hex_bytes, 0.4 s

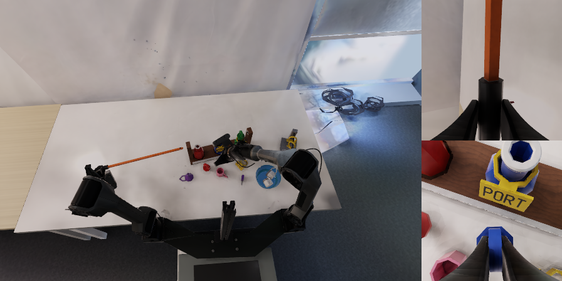R 47 956 484, -23 91 33, 82 0 58, 10. L -524 912 401, -14 43 89, 12 90 -42, 20. Camera 1031, -2 86 52, 100 3 0

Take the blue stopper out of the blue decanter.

7CC7FF879800800800F43800800800800800800FFF
